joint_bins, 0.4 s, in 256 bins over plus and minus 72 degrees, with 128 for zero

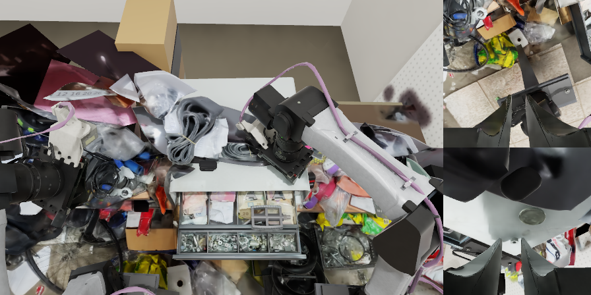R joints 40 112 107 -86 4 -9, 263 -117 1316, 3 -7 -100, 75 -66 7, 20. L joints 16 61 84 -91 18 34, 160 322 1423, 43 -20 -88, -37 -93 3, 14. Camera -8 46 1953, 47 2 -88, 5 -100 1

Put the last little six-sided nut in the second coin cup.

128 128 128 128 127 128 9 128 128 128 128 128 128 39
